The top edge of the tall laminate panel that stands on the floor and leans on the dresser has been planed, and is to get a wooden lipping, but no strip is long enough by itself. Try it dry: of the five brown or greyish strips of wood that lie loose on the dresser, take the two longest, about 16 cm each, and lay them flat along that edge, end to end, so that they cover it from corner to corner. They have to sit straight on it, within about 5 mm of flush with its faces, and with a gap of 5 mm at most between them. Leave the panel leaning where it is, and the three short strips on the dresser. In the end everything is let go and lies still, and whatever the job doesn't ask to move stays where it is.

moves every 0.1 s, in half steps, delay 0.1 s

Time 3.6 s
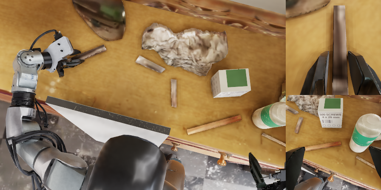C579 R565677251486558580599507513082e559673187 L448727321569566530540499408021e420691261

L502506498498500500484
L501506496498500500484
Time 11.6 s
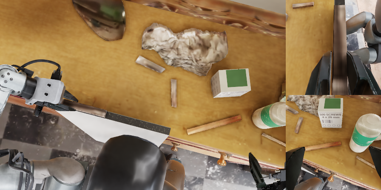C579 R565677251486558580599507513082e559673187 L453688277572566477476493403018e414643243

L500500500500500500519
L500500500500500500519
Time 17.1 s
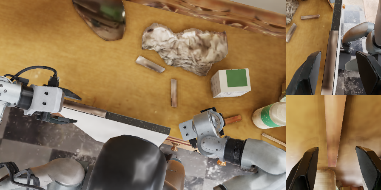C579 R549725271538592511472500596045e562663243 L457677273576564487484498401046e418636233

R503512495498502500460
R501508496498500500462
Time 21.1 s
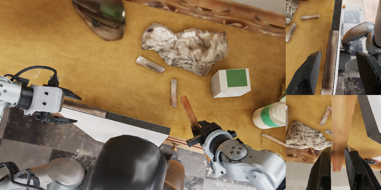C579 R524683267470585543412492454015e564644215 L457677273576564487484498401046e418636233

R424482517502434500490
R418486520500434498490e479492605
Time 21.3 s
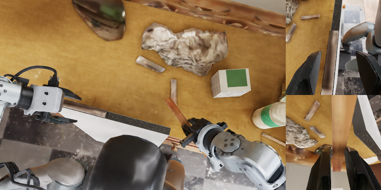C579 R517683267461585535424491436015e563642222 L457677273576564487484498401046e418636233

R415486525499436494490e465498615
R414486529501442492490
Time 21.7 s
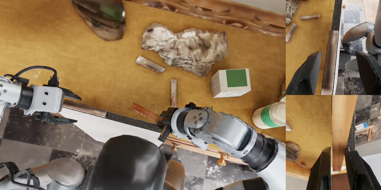C579 R501683269455589512456490411015e556641242 L457677273576564487484498401046e418636233

R446500529502470488490
R467502524503484491490
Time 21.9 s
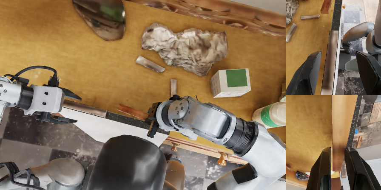C579 R495684271458591505468490406015e550641250 L457677273576564487484498401046e418636233

R481504521505492495490e475484508
R494498515e491482493
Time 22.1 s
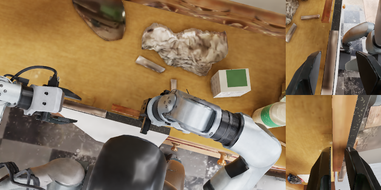C579 R492685272461592503472491404015e546641253 L457677273576564487484498401046e418636233

R495496509
R499494506
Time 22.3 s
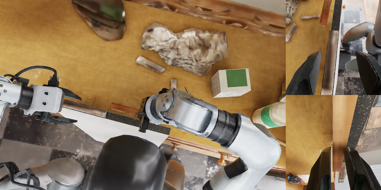C579 R492686273461592503473492404015e545640252 L457677273576564487484498401046e418636233

R497490507
R497490507
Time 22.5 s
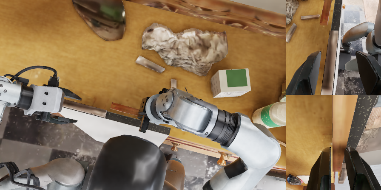C579 R492686273461592503473492404015e545640252 L457677273576564487484498401046e418636233

R497490507
R499492504
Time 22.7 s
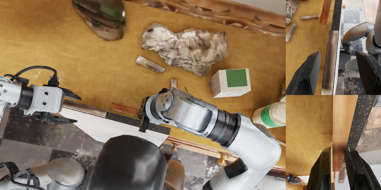C579 R492686273461592503473492404015e545639252 L457677273576564487484498401046e418636233

R498494502
hold
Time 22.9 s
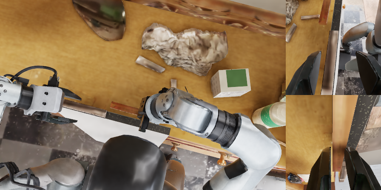C579 R492685273461592504473493404015e545639252 L457677273576564487484498401046e418636233

hold
hold
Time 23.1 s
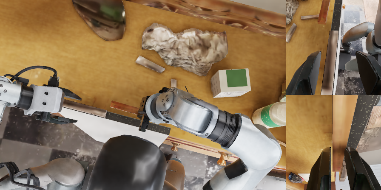C579 R492685274461592505473493404015e545639252 L457677273576564487484498401046e418636233

hold
R496500489
R494502477500498498490
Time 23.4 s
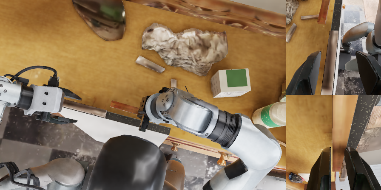C579 R492685274461592505472494404015e545639252 L457677273576564487484498401046e418636233

R490508467
R490514465
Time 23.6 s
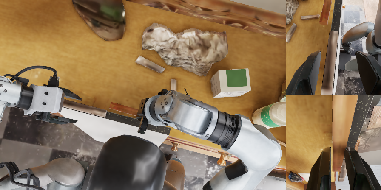C579 R491685272461592506473495404015e545638252 L457677273576564487484498401046e418636233

R493518473
R497518482
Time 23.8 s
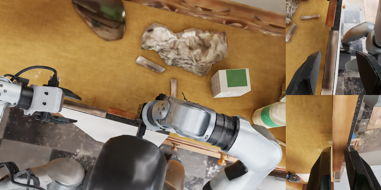C579 R490686270461592506473495404015e545638252 L457677273576564487484498401046e418636233

R496516490
R495514495
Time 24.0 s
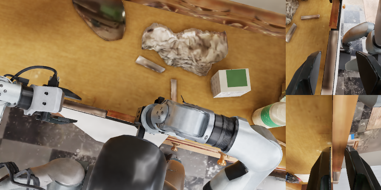C579 R490687269461592506474495404015e545638251 L457677273576564487484498401046e418636233

R495512497
R495512497
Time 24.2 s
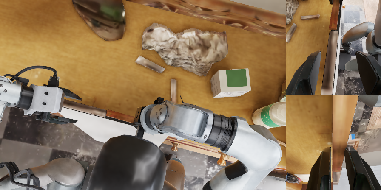C579 R489687269461592506473495404015e545638252 L457677273576564487484498401046e418636233

R499510496
R500508498
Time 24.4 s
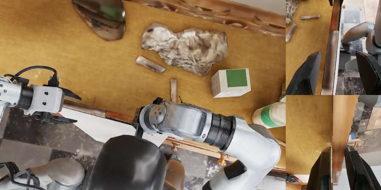C579 R489688269461592506474495404015e544638252 L457677273576564487484498401046e418636233

R501506496
R501506496
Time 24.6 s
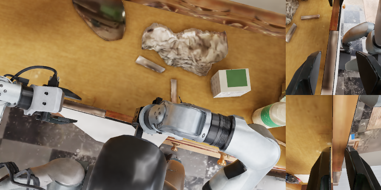C579 R489688269461592506473495404015e544639252 L457677273576564487484498401046e418636233

R501506496
R501506496
R501504496
hold
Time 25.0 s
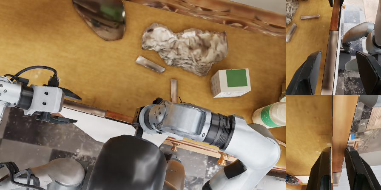C579 R489689268461592505473494404015e544639252 L457677273576564487484498401046e418636233

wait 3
R500500500500500500522
R500500500500500500522
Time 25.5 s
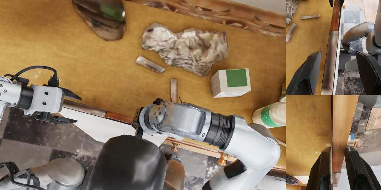C579 R489689268461592505473494404017e544639252 L457677273576564487484498401046e418636233

R500500500500500500517
hold
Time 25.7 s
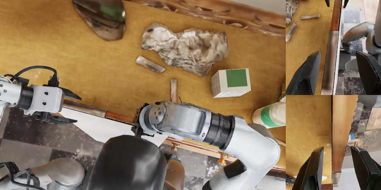C579 R489689268461592505473494404034e544639252 L457677273576564487484498401046e418636233

hold
hold
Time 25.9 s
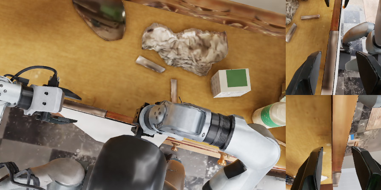C579 R489689268461592505473494404035e544639252 L457677273576564487484498401046e418636233

hold
R500488500500500500511
R500476500500500500511
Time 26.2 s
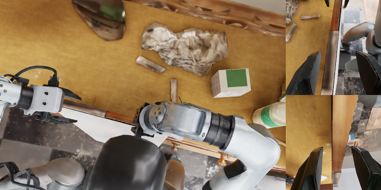C579 R489689268462592505473494404037e544639252 L457677273576564487484498401046e418636233

R506466499505502503506
R510460496507504507500
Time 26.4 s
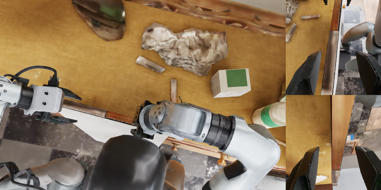C579 R489687268462592505473494404045e544638252 L457677273576564487484498401046e418636233

R531468489512504512500
R548476482514502514500
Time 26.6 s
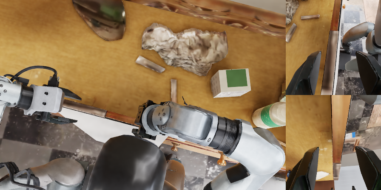C579 R490684268459591508472496404046e547637249 L457677273576564487484498401046e418636233

R557490480514500510500
R554496481511496502500
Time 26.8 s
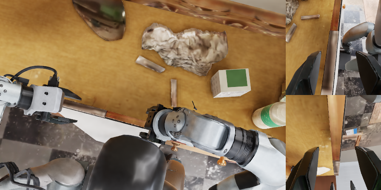C579 R495682266455589511470496405046e552638244 L457677273576564487484498401046e418636233

R540500487508498499500
R531502493508500497500
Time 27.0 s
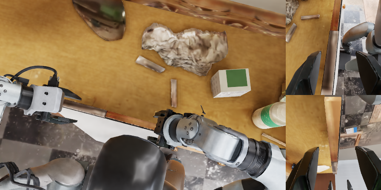C579 R499682264454588512471498404046e557640240 L457677273576564487484498401046e418636233

R514500498
R506500501
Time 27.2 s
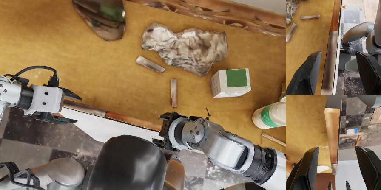C579 R502682263455588514471500404046e558641238 L457677273576564487484498401046e418636233

R503500504
R503500504
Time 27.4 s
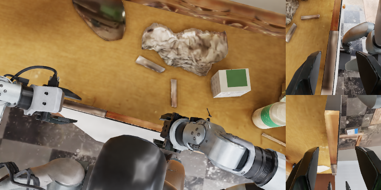C579 R502682263455588514471500404046e558641237 L457677273576564487484498401046e418636233

R503498504
R503498504
R503500504
hold
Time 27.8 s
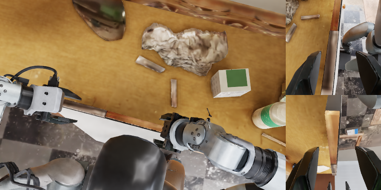C579 R502682263455588514471501404046e558641237 L457677273576564487484498401046e418636233

hold
hold
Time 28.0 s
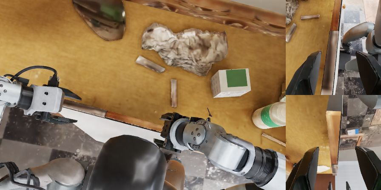C579 R502682263455588515471501404046e559641237 L457677273576564487484498401046e418636233

hold
hold
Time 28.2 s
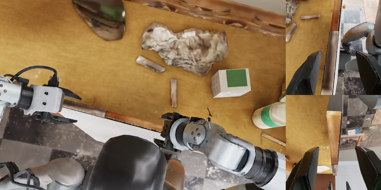C579 R502682263455588515471501404046e559641237 L457677273576564487484498401046e418636233

hold
hold
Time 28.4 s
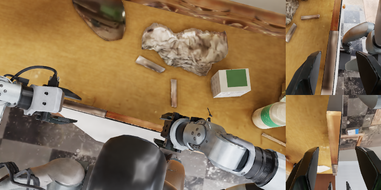C579 R502682263455588515471501404046e559641237 L457677273576564487484498401046e418636233

hold
hold
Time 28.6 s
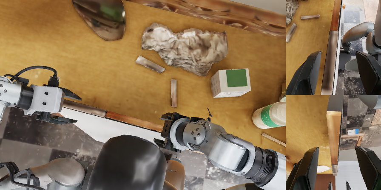C579 R502682263455588515471501404046e559641237 L457677273576564487484498401046e418636233

hold
hold
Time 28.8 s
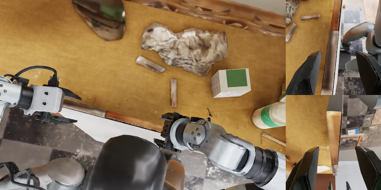C579 R502682263455588515471501404046e559641237 L457677273576564487484498401046e418636233

hold
hold
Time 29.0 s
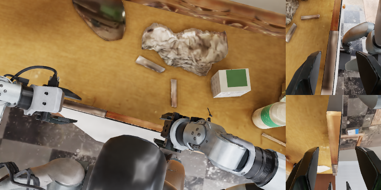C579 R502682263455588515471501404046e559641237 L457677273576564487484498401046e418636233

hold
hold
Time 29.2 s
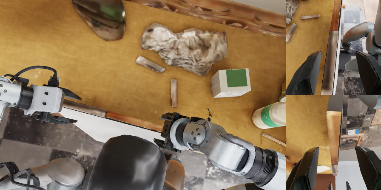C579 R502682263455588515471501404046e559641237 L457677273576564487484498401046e418636233

done
